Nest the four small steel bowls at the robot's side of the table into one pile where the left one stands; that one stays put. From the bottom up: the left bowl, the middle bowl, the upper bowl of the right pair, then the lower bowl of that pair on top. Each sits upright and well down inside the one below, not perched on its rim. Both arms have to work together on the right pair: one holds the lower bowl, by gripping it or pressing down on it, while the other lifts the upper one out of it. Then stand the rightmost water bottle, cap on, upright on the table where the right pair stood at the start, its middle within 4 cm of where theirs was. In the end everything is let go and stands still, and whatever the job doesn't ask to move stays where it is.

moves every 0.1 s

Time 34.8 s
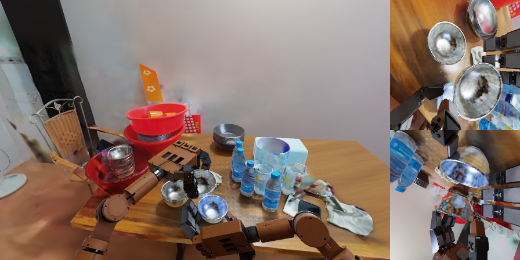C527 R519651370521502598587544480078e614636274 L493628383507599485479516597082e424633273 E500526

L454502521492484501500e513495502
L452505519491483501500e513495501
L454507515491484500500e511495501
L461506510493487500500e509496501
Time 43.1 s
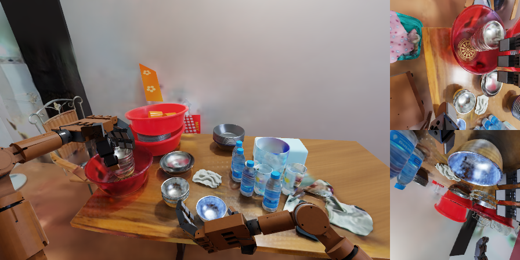C527 R520649373518502598588545483110e615633278 L427596383512595471453531583115e415621297 E500526

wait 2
R497500501500499500494
R494501502500499500494
R496501502500500500477
R499500501500500500474
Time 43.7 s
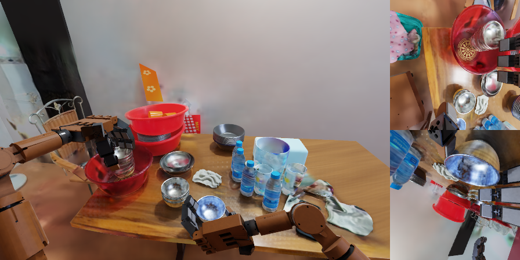C527 R518650373517502599588545484079e614633279 L427596383512595471453531583115e415621297 E500526

R500498501
R500498500
R500489500
R500481500
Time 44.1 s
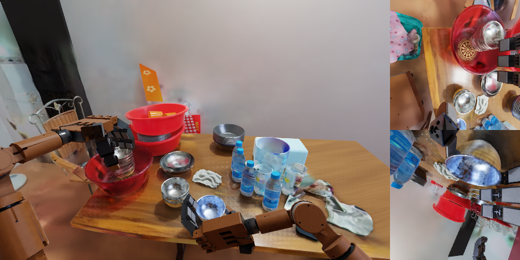C527 R518647373517503598588545483078e613632280 L427596383512595471453531583115e415621297 E500526

R491471505
R483466509
R479462511
R479462511
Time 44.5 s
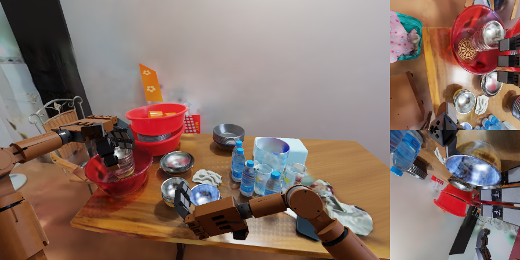C527 R512634377517503598588545483078e609627288 L427596383512595471453531583115e415621297 E500526

R479463511
R479463511
R488478506
R496492501e493498502
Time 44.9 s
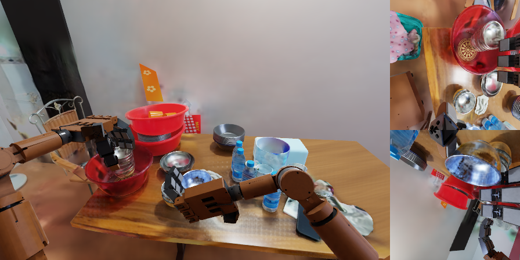C527 R505622381517502599588545484078e603622295 L427596383512595471453531583115e415621297 E500526

Re496502498
hold
hold
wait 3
R494500504500502501500e495500500
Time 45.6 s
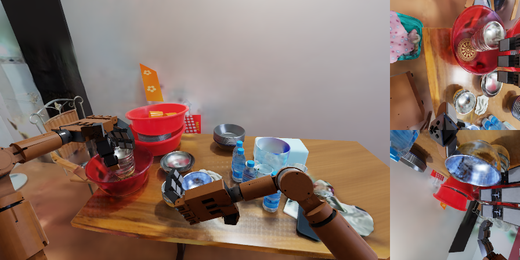C527 R505623381518502598588545483078e601622294 L427596383512595471453531583115e415621297 E500526

R480502514500506504500e481500499
R464504524502510506500e467501498
R454505525504512507500e457500496
R452504521505512507500e456499493
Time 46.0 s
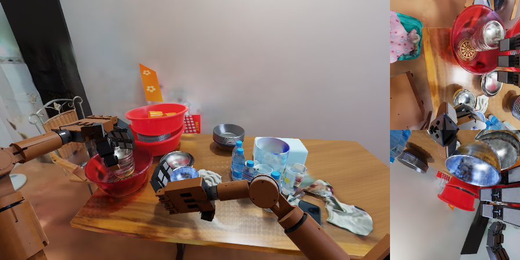C527 R491625391532501595580553472078e589622294 L427596383512595471453531583115e415621297 E500526

R459501514506510505500e461498493
R473499506504506503500e475498495
R488498502502502501500e489499498
R497499500
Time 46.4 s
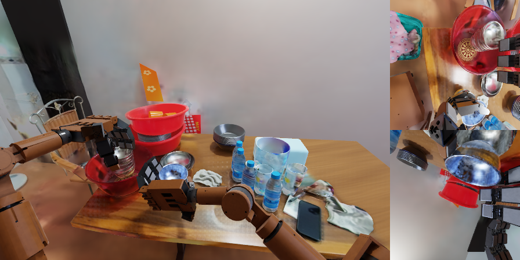C527 R481625393539497592576557470078e579622292 L427596383512595471453531583115e415621297 E500526

hold
hold
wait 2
R500510500e500502497
R499530500498500500500e500506493
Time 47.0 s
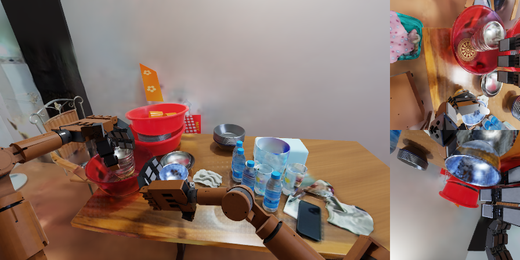C527 R482627394539497592576557470078e579622291 L427596383512595471453531583115e415621297 E500526

R499535499e500506493
R500520498e501504496
R500504499
hold
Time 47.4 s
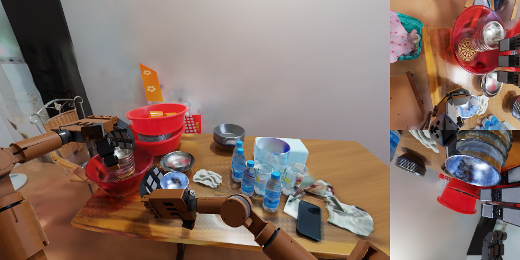C527 R481636393539499592577556468078e579624290 L427596383512595471453531583115e415621297 E500526

hold
hold
R504499499500500500534
R508499498500500500534
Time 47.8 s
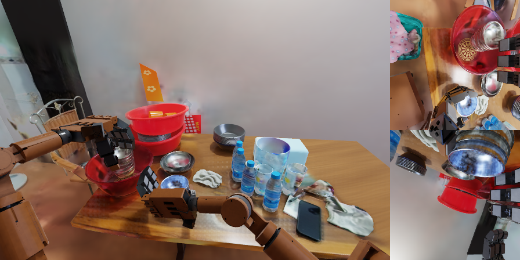C527 R482634393539498592576557469106e580624290 L427596383512595471453531583115e415621297 E500526

R510496498500500500510
R510493498
R506481495
R502472492
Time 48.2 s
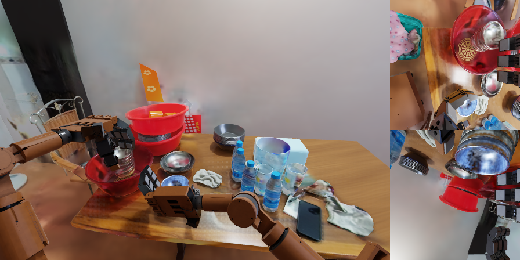C527 R485630391539499592576556468110e583626289 L427596383512595471453531583115e415621297 E500526

R509466479
R519465467
R523467462
R524467463
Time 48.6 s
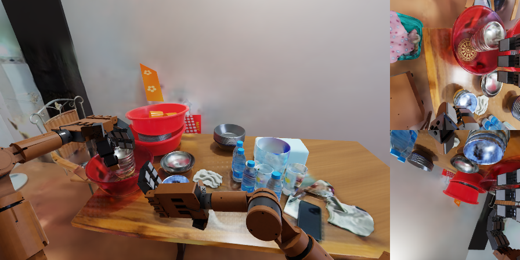C527 R492615377538499592576557469110e587628287 L427596383512595471453531583115e415621297 E500526

R524466463
R524466463
R523466464500500500474
R523466464500500500474
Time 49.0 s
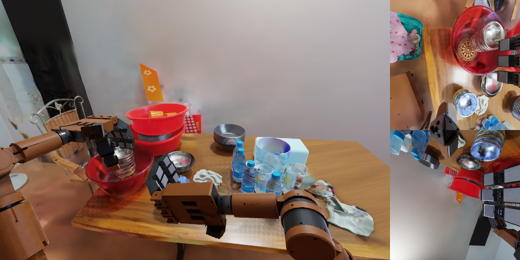C527 R501600361539499592576557469081e591630285 L427596383512595471453531583115e415621297 E500526

R514480479501500500506
R504495494
hold
hold
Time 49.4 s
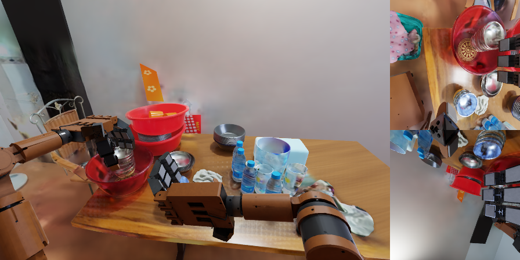C527 R503597358538498592576557470084e592630285 L427596383512595471453531583115e415621297 E500526

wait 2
R505506504499500498500e501499501
R518522514496500494500e510499502
R536542526493500489500e522499503
R555556533491498486500e533498502
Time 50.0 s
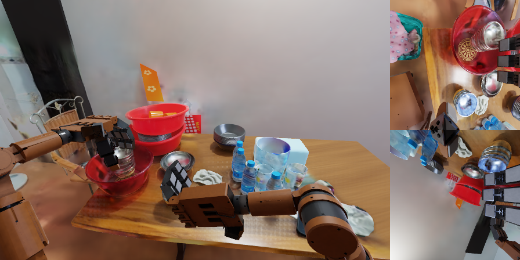C527 R514609365537500593583546467084e598629286 L427596383512595471453531583115e415621297 E500526

R569562532489495486500e541497501
R579560526487493489500e547495499
R584550517487491493500e550493497
R584534508490490498500e550491494
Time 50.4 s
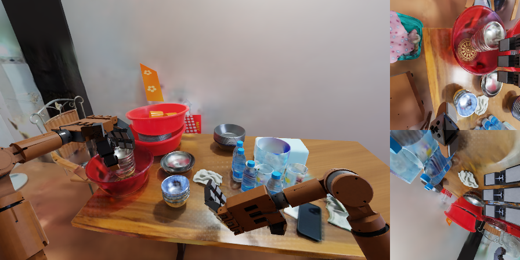C527 R546631374526511596591529472084e617627285 L427596383512595471453531583115e415621297 E500526

R578518500493489503500e548489492
R570503495496490506500e543488491
R559493493499492508500e536489491
R543488494501494507500e527490492
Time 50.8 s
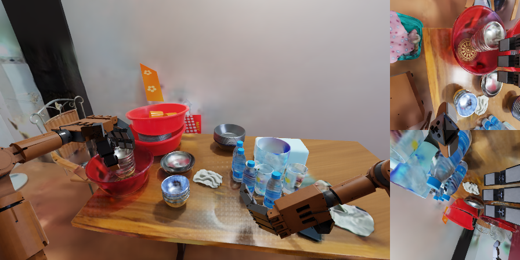C527 R573632372512515598592536483084e633624281 L427596383512595471453531583115e415621297 E500526

R526491495500496505500e516493496
R510496498e506497499
R502499499
hold
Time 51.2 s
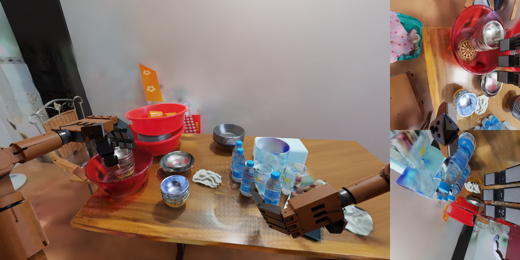C527 R578631371509516598591539485084e636622280 L427596383512595471453531583115e415621297 E500526

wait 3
R500501506e498498503
R501505520e494494512
R503510534e490488522
R503513539e488485526
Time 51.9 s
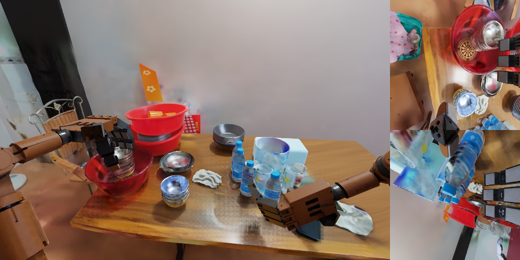C527 R578634381509516598591540486084e634619286 L427596383512595471453531583115e415621297 E500526

R503513534e489485523
R502509522e493489515
R501503509e497496506
hold
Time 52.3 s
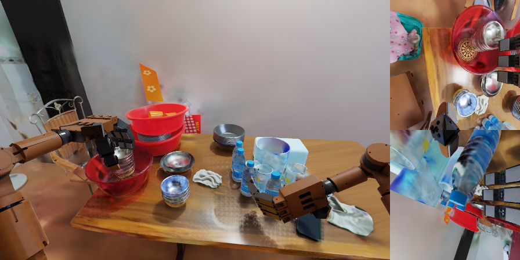C527 R580637389509516598591539485084e631615292 L427596383512595471453531583115e415621297 E500526

hold
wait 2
R496500500501500499487
R493500500501500499487
R495500500500501500470
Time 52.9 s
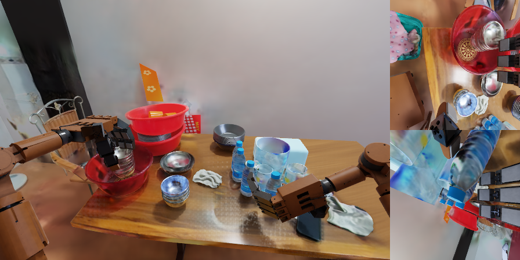C527 R578636389509515599591539486055e630615292 L427596383512595471453531583115e415621297 E500526

R499500500500500500466
hold
hold
hold
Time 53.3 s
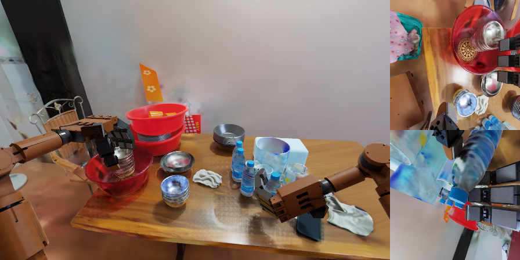C527 R577636389509514599591539486037e630616292 L427596383512595471453531583115e415621297 E500526

hold
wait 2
R499493493
R498486486
R484480485501498500500
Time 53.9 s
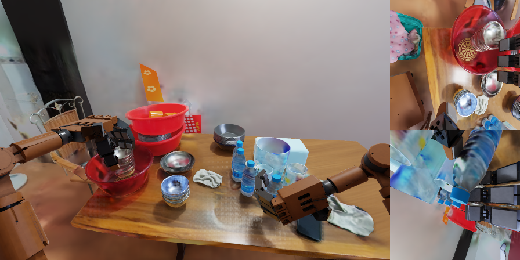C527 R576634385509517598592537485037e631617290 L427596383512595471453531583115e415621297 E500526

R472477487501495500500
R480484493501496501500
R494493499
hold
